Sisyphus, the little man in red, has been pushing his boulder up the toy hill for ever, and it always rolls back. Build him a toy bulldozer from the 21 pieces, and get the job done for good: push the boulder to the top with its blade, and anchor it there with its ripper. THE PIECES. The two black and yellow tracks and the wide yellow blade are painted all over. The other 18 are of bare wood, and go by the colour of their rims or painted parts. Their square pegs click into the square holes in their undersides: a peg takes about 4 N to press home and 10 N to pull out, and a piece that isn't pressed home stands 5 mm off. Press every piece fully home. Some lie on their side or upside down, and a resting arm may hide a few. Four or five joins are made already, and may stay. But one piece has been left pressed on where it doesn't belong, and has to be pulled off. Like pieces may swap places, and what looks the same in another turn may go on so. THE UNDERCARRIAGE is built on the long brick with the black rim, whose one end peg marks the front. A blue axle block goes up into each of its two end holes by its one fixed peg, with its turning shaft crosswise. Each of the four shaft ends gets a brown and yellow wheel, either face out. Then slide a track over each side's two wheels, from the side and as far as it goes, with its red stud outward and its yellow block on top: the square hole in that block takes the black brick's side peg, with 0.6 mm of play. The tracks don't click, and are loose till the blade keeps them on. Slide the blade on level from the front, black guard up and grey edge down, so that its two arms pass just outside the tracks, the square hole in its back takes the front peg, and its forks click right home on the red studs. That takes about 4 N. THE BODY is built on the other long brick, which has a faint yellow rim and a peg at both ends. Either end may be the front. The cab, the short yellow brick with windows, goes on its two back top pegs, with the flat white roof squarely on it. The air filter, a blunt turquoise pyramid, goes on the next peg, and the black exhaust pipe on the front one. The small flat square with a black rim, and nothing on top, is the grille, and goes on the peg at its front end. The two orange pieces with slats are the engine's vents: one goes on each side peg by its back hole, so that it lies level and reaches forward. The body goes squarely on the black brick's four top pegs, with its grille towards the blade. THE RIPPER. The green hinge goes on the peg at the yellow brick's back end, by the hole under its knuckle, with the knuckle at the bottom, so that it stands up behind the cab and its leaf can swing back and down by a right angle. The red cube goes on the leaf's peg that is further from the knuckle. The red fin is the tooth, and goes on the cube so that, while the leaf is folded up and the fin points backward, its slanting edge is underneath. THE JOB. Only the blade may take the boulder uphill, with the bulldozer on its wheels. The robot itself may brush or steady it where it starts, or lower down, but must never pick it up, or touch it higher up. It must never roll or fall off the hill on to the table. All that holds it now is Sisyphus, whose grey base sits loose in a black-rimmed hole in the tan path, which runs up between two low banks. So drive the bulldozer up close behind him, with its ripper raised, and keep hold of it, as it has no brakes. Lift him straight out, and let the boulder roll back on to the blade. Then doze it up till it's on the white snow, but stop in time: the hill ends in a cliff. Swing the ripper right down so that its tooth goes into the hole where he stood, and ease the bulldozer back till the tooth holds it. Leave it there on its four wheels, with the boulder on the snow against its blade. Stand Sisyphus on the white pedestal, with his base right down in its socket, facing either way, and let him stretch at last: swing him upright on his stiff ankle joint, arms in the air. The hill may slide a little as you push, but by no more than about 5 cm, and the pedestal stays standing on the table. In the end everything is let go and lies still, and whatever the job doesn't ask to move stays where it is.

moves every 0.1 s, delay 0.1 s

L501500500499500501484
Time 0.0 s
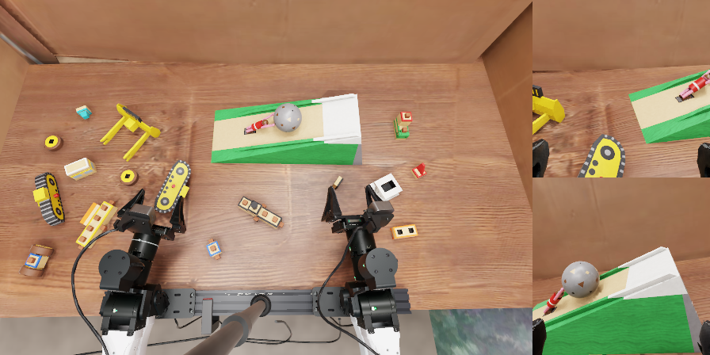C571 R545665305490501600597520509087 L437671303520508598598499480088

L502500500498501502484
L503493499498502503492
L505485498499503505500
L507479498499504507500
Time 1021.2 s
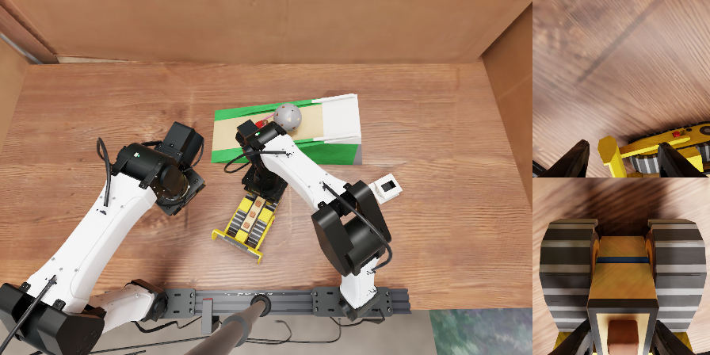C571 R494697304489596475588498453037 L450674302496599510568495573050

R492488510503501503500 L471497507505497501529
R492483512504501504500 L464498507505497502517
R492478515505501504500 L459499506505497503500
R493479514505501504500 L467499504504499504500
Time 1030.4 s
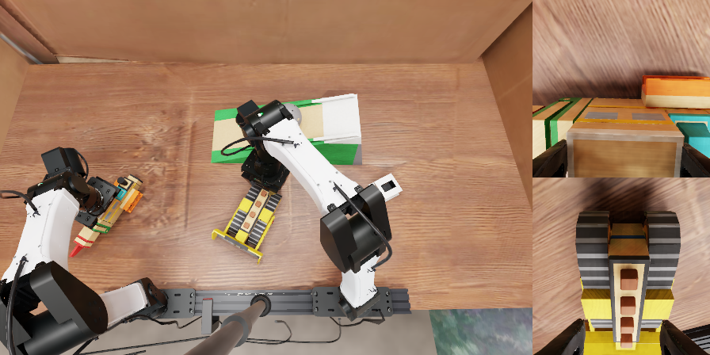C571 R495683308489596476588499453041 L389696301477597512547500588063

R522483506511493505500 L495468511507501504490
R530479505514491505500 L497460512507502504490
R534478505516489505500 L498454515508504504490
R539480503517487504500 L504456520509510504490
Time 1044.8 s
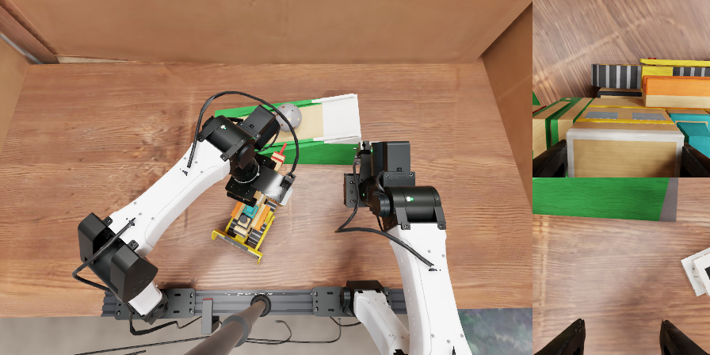C571 R550668306498591542600500503041 L494674305523597490454502411063

L503508495497500502490
L502508495497500502490
L501508496497500502490
L502508497497500502490
L502508498497500502490
L503508498497500502490
L504508498497500502490
L504508498497500502490
L503508497497500502490
L503508497497500502490
L503508497497500502490
L503508497497500502490
L503508497497500502490
L503508497497500502490
L503508497497500502490
L503508497497500502490
L503508497497500502490
L503508497497500502490
L503508497497500502490
L503508497497500502490
L503508497497500502490
L503508497497500502490
L505505495497500501490
L507502493497500500490
L507504494
L506505494
L507506495497500501490
L508508497497500502490
L508508495497500502490
L509508494497500501490
L505508491497500501490
L501508489497500501490
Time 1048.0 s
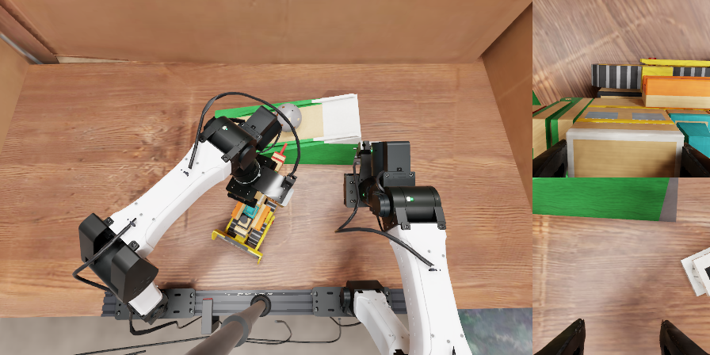C571 R550668306498591542600500503041 L495674305522597490454502411063

L500508491496500501490
L500508496496500501490
L505508502497500500490
L509508506497500500490
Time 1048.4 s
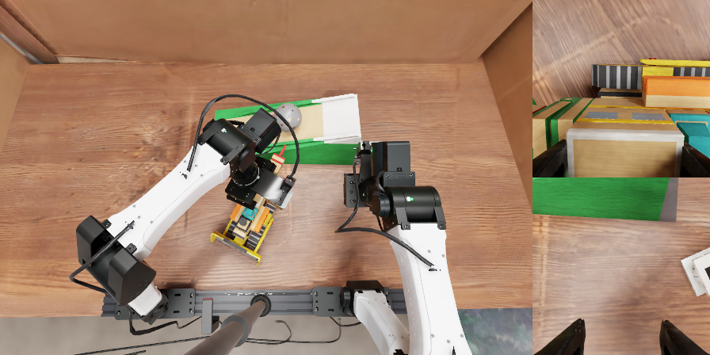C571 R550668306498591542600500503041 L494674303522597490454501411063

L511507504497500500490
L513507501
L509508497
L506508494
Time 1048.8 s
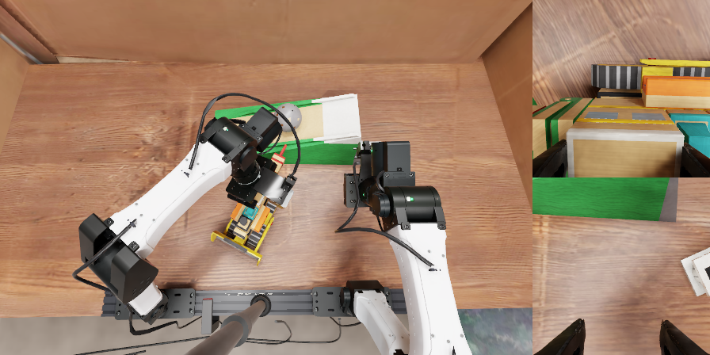C571 R550668306498591542600500503041 L494674304522597490454501411063

L503508494
L501508495
L503508498497500501490
L505508500497500501490
L507508501497500501490
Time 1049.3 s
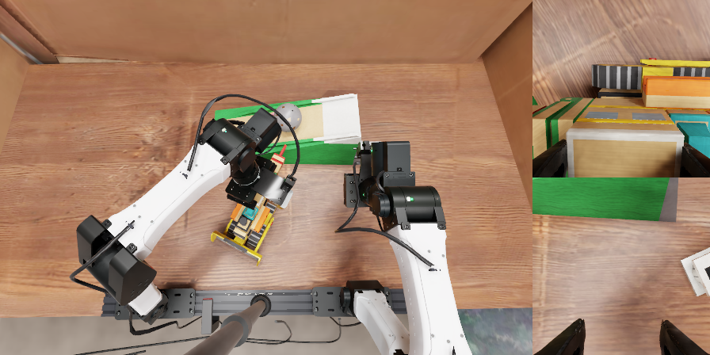C571 R550668306498591542600500503041 L494674304522597490454502411063

L509508501497500501490
L508508500497500501490
L507508498497500500490
L506508497497500500490
L505508497497500500490
L505508498497500500490
L505509498497500500490
L505508498497500500490
L506509498497500501490
L506508498497500500490
L506508498497500500490
L506508498497500500490
L506508498497500500490
L506508498497500500490
L506508498497500500490
L505508498497500500490
L505508498497500500490
L506508498497500500490
L506508498497500500490
L505508498497500500490
L505508498497500500490
L505508498497500500490
L507505496
L509502494497500499490
L509504495
L508505495
L509506497497500500490
L509508498497500501490
L510508496497500500490
L511508495497500500490
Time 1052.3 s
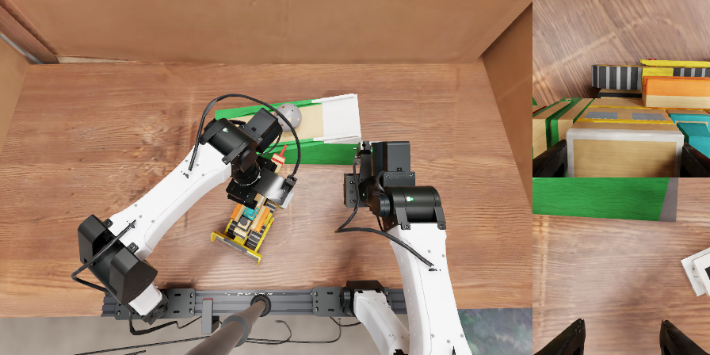C571 R550668306498591542600500503041 L495674304522597490454501411063

L507508492497500500490
L503508490497500500490
L501508493496500500490
L500508496496500500490
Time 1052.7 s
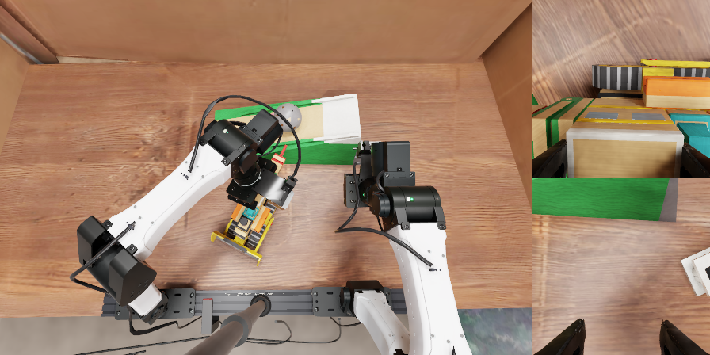C571 R550668306498591542600500503041 L495674303522597491454502411063

L505509499496500500490
L508506505497500501490
L510502503
L511502501
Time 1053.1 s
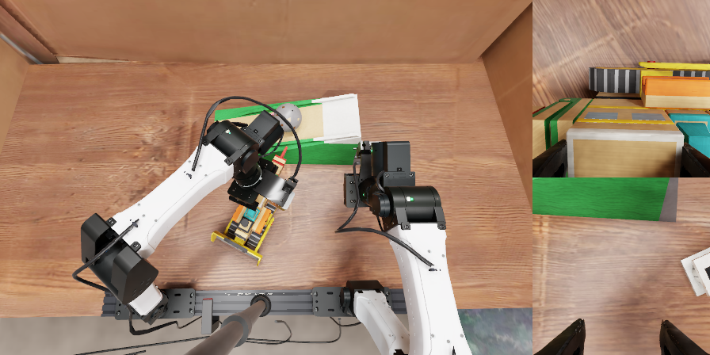C571 R550668306498591542600500503041 L495676303521597489454500411063

L507502496
L504502492
L501502493
L499503494
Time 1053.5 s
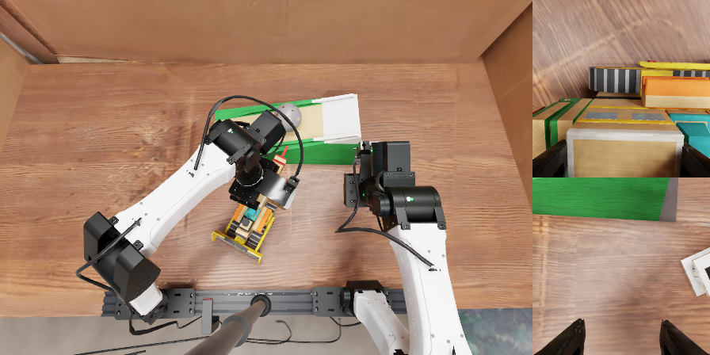C571 R550668306498591542600500503041 L495676303521597489454500411063

L501502497
L503502500
L505502500
L507502501
L507502499
L506502498
L505502497
L503503497
L503503497
L504503498
L504503498
L504503498
L504503498
L504503498
L504503498
L504503498
L504503498
L504503498
L504503498
L504503498
L504503498
L504503498
L504503498
L504503498
L504503498
L502506499498500500490
L500510500498500502490
L498514500498500503490
L496517501497501504490
L494521502497501505490
L493525502497501507490
L491528503497501508490
L489531503497501509490
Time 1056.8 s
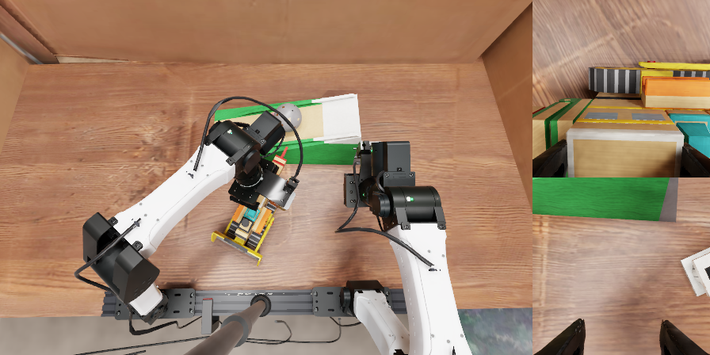C571 R550668306498591542600500503041 L495676303521597489454500411063

L487534504497501510490
L485538504497501511490
L482541506495501511490
L480544508494501511490
L482544507495501514490
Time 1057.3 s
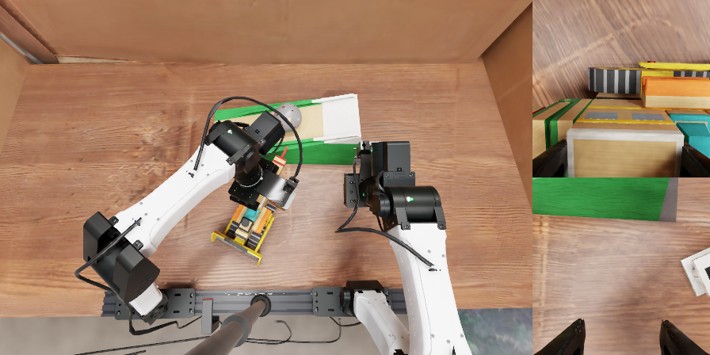C571 R550668306498591542600500503041 L495677303521597488454500411063

L484541506496502517490
L484539502499501518490
L483538499502501517490
L480538497502501515490
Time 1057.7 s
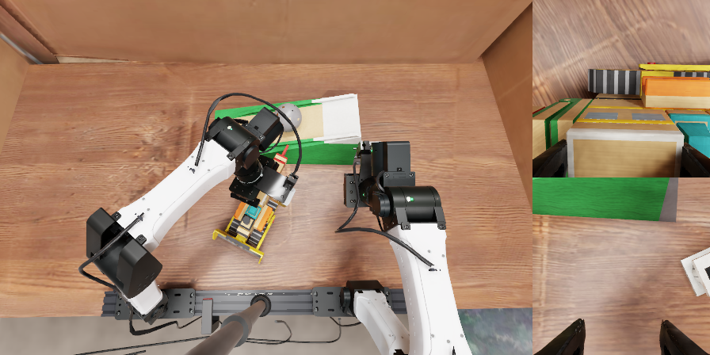C571 R550668306498591542600500503041 L496677305523597488454500411063

L478540499500501512490
L479541500497501514490
L481542501494501517490
L489524499495500510490
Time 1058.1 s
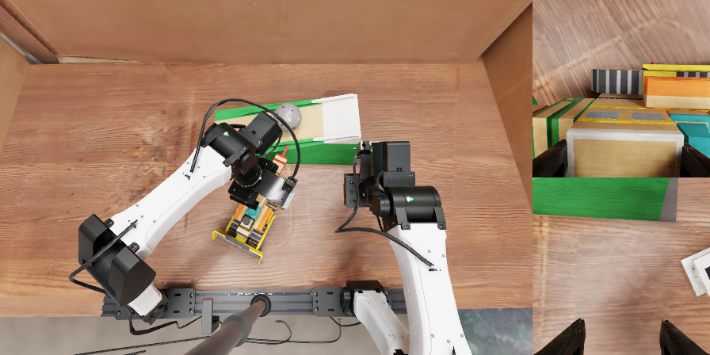C571 R550668306498591542600500503041 L496677304524597492454504411063

L495507496496500503490
L496506496496500503490
L497502496497500501490
L498502497497499501490
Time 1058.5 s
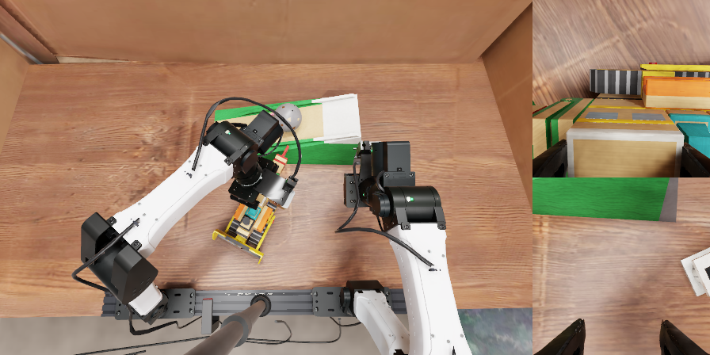C571 R550668306498591542600500503041 L496677304523597490454502411063

L498502499
L499502500
L499502500
L499502500
L499502500
L499502500
L499502500
L499502500
L499502500
L499502500
L499502500
L499502500
L497505500499500502490
L496509501499500504490
L494513502499500505490
L493516502499500506490
L492520502499500508490
L490523503499500509490
L489527503499501510490
L487530504498501512490
L486534504498501513490
L485537505498501514490
L482540506496501513490
L480544508494502512490
L482542507495502516490
